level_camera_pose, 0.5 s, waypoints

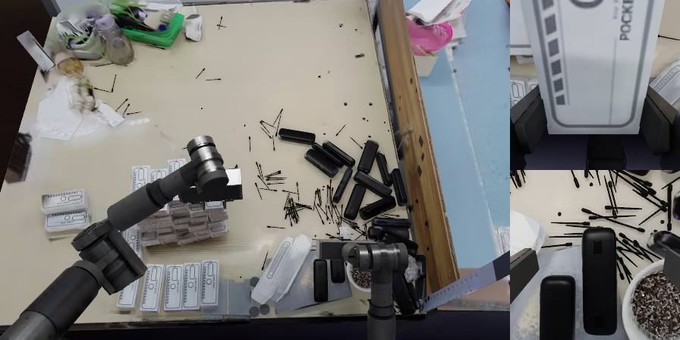R 220 1243 402, 1 92 39, 100 0 -3, 80. L -121 1103 467, 0 100 0, 100 0 7, 45. Camera 1354, -1 89 46, 100 1 0
R555811351501592539600500497080 L470776367500600500600500507045

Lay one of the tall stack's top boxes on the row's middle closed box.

L467770332500600500600500505039
